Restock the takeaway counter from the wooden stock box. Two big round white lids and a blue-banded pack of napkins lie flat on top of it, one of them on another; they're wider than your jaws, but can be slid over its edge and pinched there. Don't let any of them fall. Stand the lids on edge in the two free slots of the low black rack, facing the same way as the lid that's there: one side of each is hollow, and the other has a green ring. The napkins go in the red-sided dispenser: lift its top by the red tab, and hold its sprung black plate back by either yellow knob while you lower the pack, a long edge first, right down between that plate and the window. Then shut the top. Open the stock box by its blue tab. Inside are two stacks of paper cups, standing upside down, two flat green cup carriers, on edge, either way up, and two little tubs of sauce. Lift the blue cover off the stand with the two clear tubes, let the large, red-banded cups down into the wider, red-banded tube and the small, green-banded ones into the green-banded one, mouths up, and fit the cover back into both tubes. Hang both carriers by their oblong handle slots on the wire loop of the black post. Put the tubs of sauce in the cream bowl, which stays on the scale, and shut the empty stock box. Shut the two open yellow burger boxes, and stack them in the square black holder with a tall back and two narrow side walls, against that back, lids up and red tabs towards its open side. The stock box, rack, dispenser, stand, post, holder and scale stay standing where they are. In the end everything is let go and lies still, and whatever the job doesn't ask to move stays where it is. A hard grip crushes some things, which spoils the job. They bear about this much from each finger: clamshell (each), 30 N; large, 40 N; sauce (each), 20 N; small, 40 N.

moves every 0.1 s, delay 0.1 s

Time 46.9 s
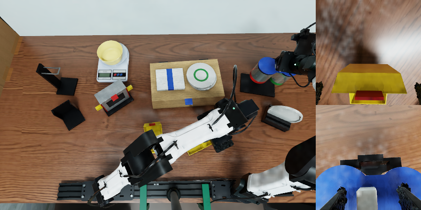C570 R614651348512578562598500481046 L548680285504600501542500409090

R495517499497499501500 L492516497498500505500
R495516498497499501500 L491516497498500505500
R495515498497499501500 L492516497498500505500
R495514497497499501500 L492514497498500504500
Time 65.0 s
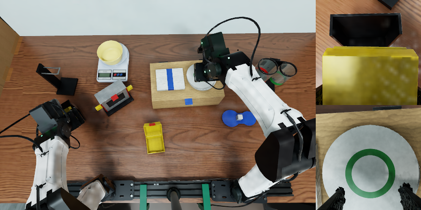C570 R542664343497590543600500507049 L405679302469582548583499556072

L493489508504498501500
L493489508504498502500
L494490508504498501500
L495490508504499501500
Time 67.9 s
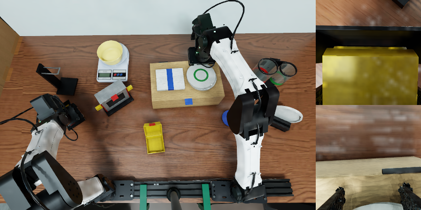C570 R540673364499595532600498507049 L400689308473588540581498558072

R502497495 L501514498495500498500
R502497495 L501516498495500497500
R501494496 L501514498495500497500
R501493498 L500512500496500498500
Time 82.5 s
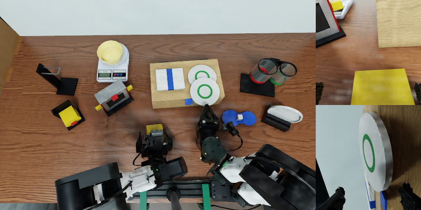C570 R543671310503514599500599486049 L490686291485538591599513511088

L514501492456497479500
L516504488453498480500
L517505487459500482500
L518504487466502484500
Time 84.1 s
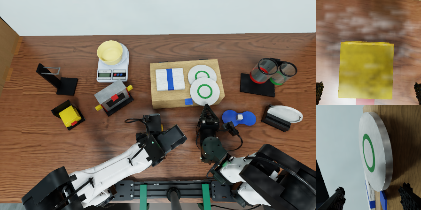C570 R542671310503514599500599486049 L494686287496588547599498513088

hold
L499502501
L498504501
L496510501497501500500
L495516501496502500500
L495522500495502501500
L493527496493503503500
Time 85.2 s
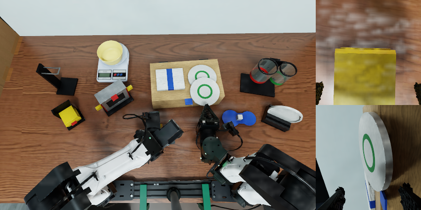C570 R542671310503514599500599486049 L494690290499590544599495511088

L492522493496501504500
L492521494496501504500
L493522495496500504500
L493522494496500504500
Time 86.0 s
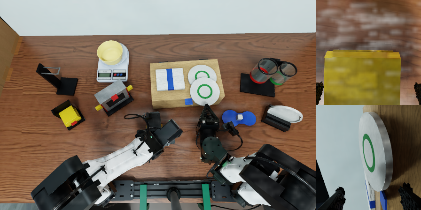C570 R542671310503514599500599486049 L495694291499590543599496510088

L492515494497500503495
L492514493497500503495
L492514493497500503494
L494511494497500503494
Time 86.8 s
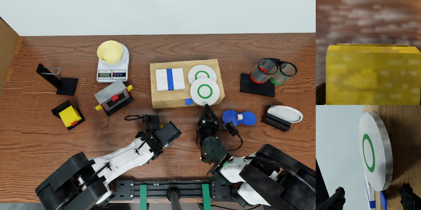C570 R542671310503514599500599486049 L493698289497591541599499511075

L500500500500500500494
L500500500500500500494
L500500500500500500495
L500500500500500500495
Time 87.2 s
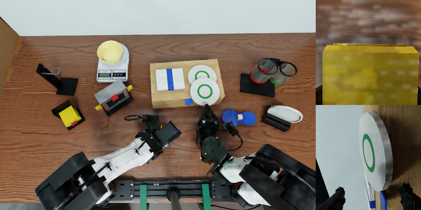C570 R542671310503514599500599486049 L493698289497591541599499511072

L500500500500500500507
hold
hold
hold
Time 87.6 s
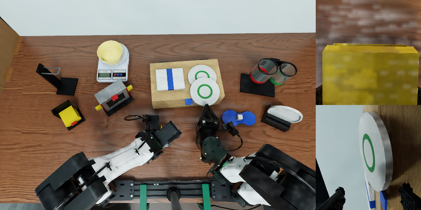C570 R542671310503514599500599486049 L493698289497591541599499511072

R501502503
R502504506
R502507511
R503509515
R502508517
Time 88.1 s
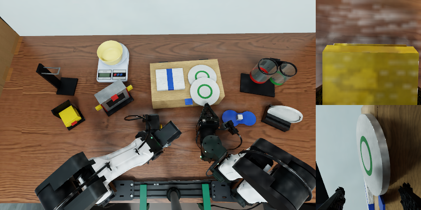C570 R543672312504514599499599486049 L493698289497591541599499511072

R500506517
R499500516
R499498516
R500494512
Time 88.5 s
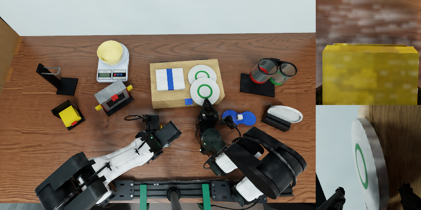C570 R544674317504514599499599486049 L493698289497591541599499511072

R500493508
R499486504
R499476503503500500500
R500474502504501501500
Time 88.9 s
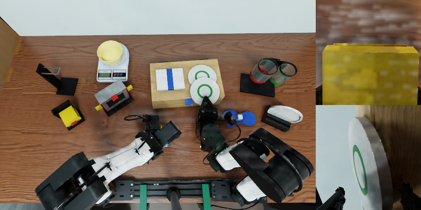C570 R543674319503517598501598483049 L493698289497591541599499511072

R501477502504501501500
R501483501503501501500
R501486501503501500500
R501489501503501500500
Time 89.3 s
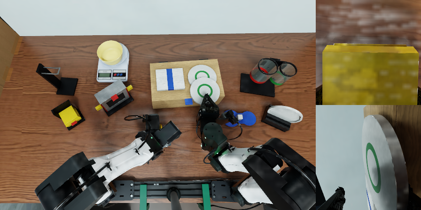C570 R543670320503516599501599484049 L493698289497591541599499511072

R501490501
R501490501503501500492
R501490501503501500492
R502492501502501500484
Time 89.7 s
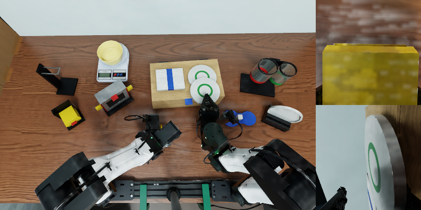C570 R543669320503516599501599484044 L493698289497591541599499511072

R502495501502501500484
R501497501501501500484
R501500500500501500484
R501500500500500500485
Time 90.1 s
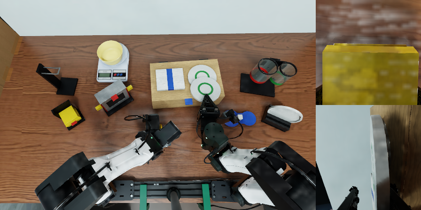C570 R543667320503514599501599486020 L493698289497591541599499511072

R501501500500500500489
R500501500500500500492
R500501500500500500493
R500501500500500500495
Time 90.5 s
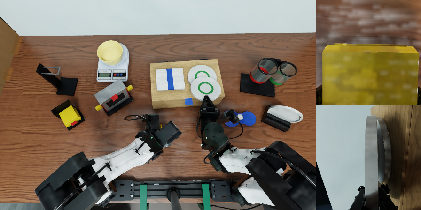C570 R543667320504514599501599486008 L493698289497591541599499511072

R500501500500500500495
hold
hold
R500502500
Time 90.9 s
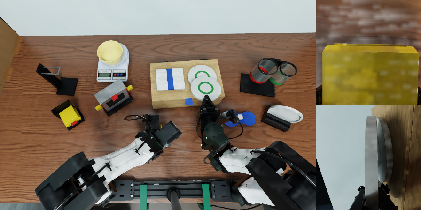C570 R543667320504513599500599487008 L493698289497591541599499511072

R500502500
R500502500
R500502500
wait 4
R500498499 L500496500
R500496499 L500492500
R499487499499499501492 L499477500
R498479498 L500461501
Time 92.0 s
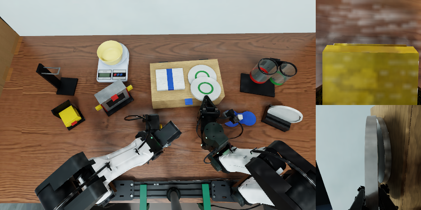C570 R543667320504514599501599486008 L492698289495592540599500511072

R502470496500500502492 L494443507504498497500
R505462497501501504492 L490429515508496494500
R517462498499504506492 L472429518510493494500
R527467499496507507492 L457436518510492496500
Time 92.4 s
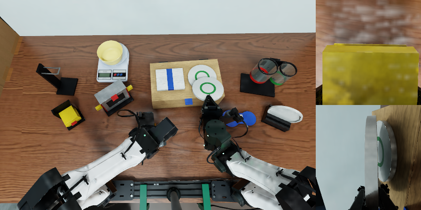C570 R545662318505521598505598479008 L485685287492592538599503514072

R539474500491510509492 L443447517510490498500
R543476501489511510492 L437453517510490500500
R551473501487513512492 L432461516510491501500
R555472501485513512492 L430467514509492502500
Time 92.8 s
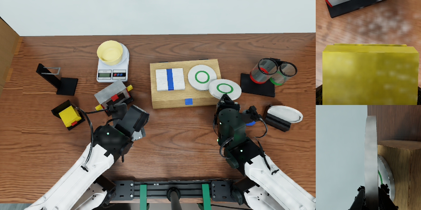C570 R561658317520539590501592460008 L464671291486590542595501531072

R561471501483515512492 L429473512508493502500
R564472501482515512492 L429479511507495503500
R567475502479515511492 L430486511507496503500
R568480502477515510492 L431492510506497503500
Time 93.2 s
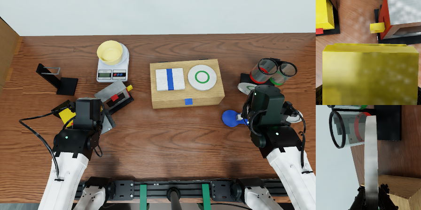C570 R586652315535563569482577439008 L437664296476586545587499549072

R563483503477512509492 L435506509504498503500
R560485504479511508492 L440519509503498502500
R547494507482506507492 L454530509499500500500
R536502509485502507492 L466533510497501498500
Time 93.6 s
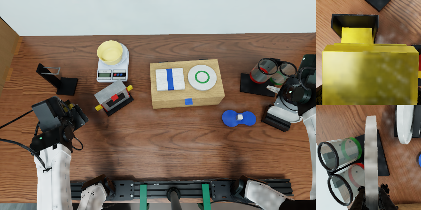C570 R610648315539584539462553424008 L412667299467582547580499560072

R526510509485498509492 L482524511496503496500
R523512508486498509492 L491515510496503496500
R520512508487498509492 L497501509500503498500
R517513506488498508492 L496491510503502500500
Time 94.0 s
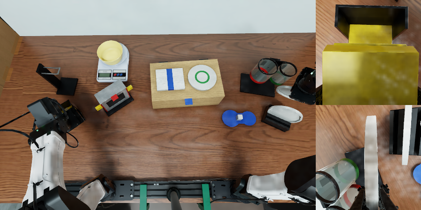C570 R620652317532593521457534416008 L406679300471587539580500560072

R514512504489498508492 L495485511505502502500
R511513501489499507492 L495485511505501502500
R510513499490499507492 L495485510505501502500
R509513499490500507492 L495485510505501502500
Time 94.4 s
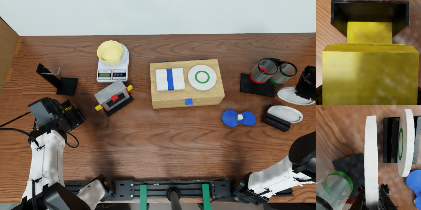C570 R626657318524597507456518412008 L406680300472588539581500559072

R508512498490500507492 L496487509504501501500
R507512498491500506492 L497490506503501501500
R504511498492500505492 L499495503
R502509497493500505492
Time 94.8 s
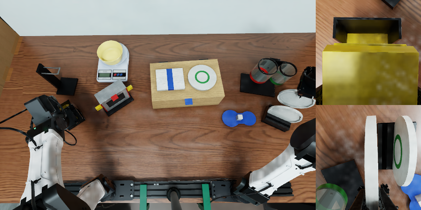C570 R628661318518598496455505411008 L405677302471586543581499558072

R501509497493501505492
R501509496494501504492
R501510496494501504492
R500509495493501504492
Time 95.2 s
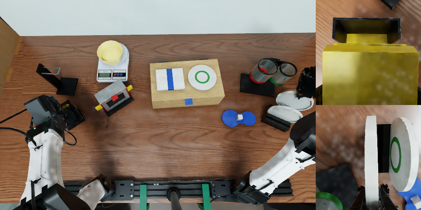C570 R629664318514598489456496410008 L405676302471586543582499558072

R501507496494501504492
R501506497495501503492
R501503497497501502492
R500501497
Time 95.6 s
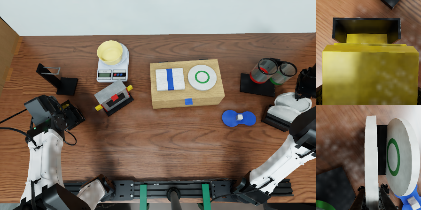C570 R629667317511598484456490411008 L405676302471586543582499558072

R500500496
R500500496
R500500496
R500500497
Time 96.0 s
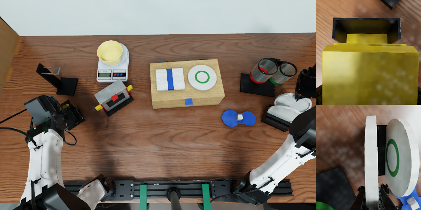C570 R629667317510598483456489411008 L405676302471586543582499558072

hold
hold
hold
hold
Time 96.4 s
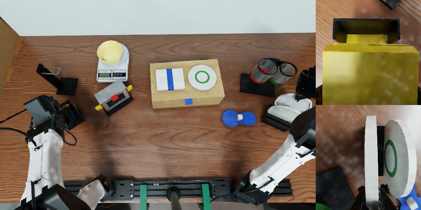C570 R629667316510598482456488411008 L405676302471586543582499558072

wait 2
R498501500 L498500501
R497501500 L497501503
R496503500499500501492 L493502507498499499500
R494504499 L490503511497499498500
R495506500498500501492 L489505511496499497500
R495508500 L492509507495500497500
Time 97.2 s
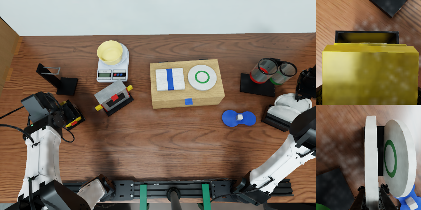C570 R629667316509598482456488411008 L402675306470585544581498558072

R496510500497500501492 L496510502495500497500
R497510500 L499511500496500497500
R497509501 L501515498495500496500
R498507502 L502519498493500495500
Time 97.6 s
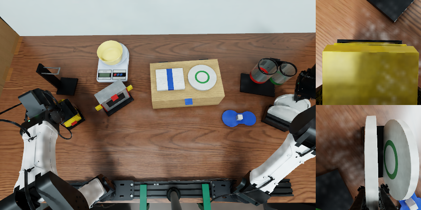C570 R629669316508598481456486411008 L400675307471586542581499559072

R499506503 L502524498492500495500
R500505505 L502525498492500494500
R500503506 L501524499492500495500
R501503507 L500522501493500495500
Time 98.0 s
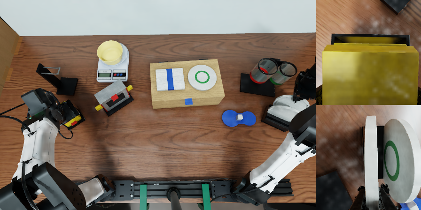C570 R629670316508598479456485412008 L401680307473589538581499559072

R501504507502500499492 L499518502494500496500
R501504507 L498515503495500496500
R500504504503500498492 L499512502496500497500
R499504503505500498492 L500511501496500497500
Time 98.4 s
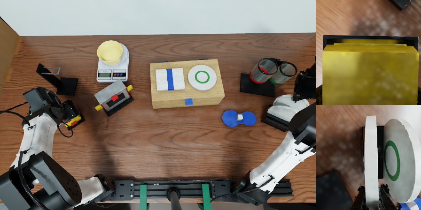C570 R629670316507597479455484412008 L400683308475591535581499559072

R498503499505500497492 L501511499496500497500
R497503498506501497492 L501510499497500498500
R496503498506501497492 L502510498497500498500
R496503497506501497492 L502510498497500497500
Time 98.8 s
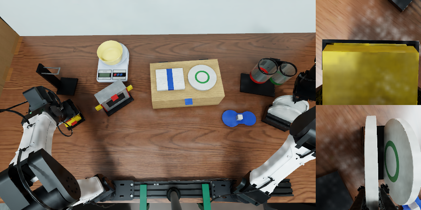C570 R629670316510598483455489411008 L399684308476591534581499559072

R496503497506501497492 L502510498497500498500
R495502496506501497492 L501508498497500498500
R495502496506501498492 L501504498
R495502495506501498492 L501502499
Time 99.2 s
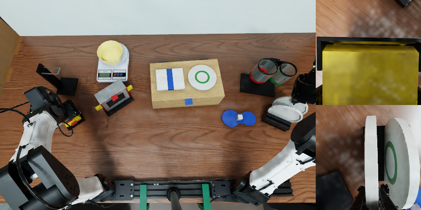C570 R628671315513598488455495411008 L400686308477592533581499559072

R495501495506501498492
R495500494506501498492
R495499494506501498492
R494498493506501497492
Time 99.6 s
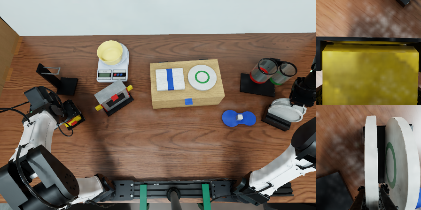C570 R628673314515599492454500411008 L400686308477592532581499559072

R494495494506501498492
R495492494505501498492
R496492495504501498492
R496492495503501499492
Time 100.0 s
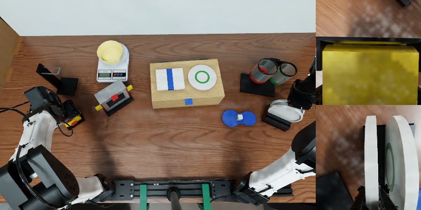C570 R627675313516599495454503411008 L400686308477592532581500559072

R496492496503501499492
R496492496503501499492
R497493496
R498496497
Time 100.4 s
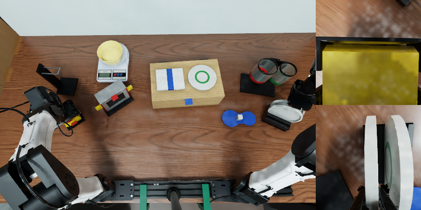C570 R627673313517599497454506412008 L400686308477592532581499559072

R499499498
hold
hold
hold
R500502499499500500509 L500501499500500500517
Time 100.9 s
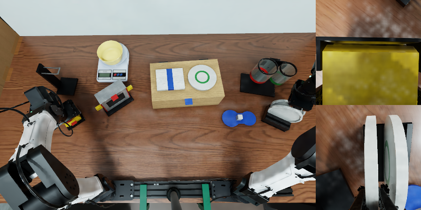C570 R626672312517598498453507412008 L400686308477592532581499559072

R500503500 L500501499500500500517
R500505500498499501500 L500500500500500500509
R501507501
R501507502
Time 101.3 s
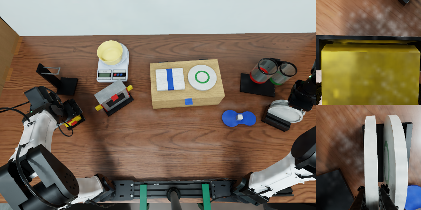C570 R626673312517598498453507412008 L400686308478592532581500559088

R501508502
R501508501 L500497500501500501500
R501508501 L501494499502501501500
R501508501 L503488497504501502500
R501508501 L505481495506501504500
R501508501498500501514 L509473491509501506500
R501507501498500501507 L511468488511501507500
R501506501 L519463487513501507500
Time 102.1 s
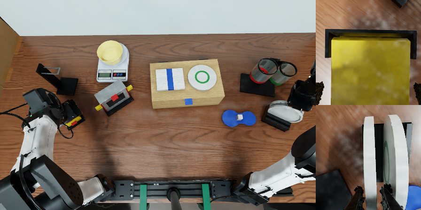C570 R626673312517599497453506412016 L401681306475590536581499559088

R501502502 L526459488514502508500
R501499502 L543460498515502507495
R501499502 L555465505516502506495
R500495503501499499500 L563476510516500504495
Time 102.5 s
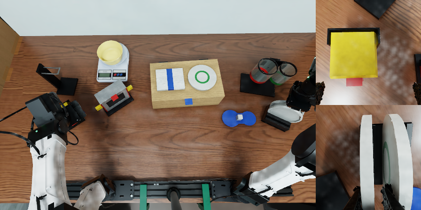C570 R626675312516599496453504412016 L412667305470580552584497554085

R498491504502499498500 L563484510517498504495
R497483504504498497500 L562491512518495504495
R496475504506498496500 L559494511519493504495
R493461502509497494500 L554502510519492504495
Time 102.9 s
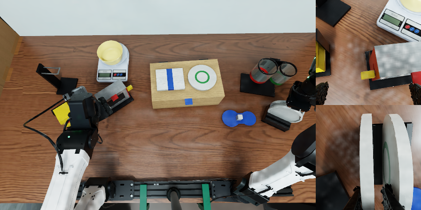C570 R626675312516599496453504412016 L438662311474568568590491543078

R489449500512496492500 L549508510518490505495
R476439507512487492534 L533516505513490505495
R463439511509478493534 L518516501510490505495
R450449523504466493516 L501508498508490503495
